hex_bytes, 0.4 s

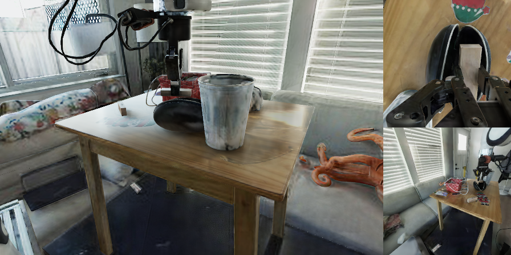R -42 134 565, -2 100 1, 5 -1 100, 24. Camera 231, -1 39 92, 100 1 0

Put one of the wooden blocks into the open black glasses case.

78981A8117F57FF8DBFE8
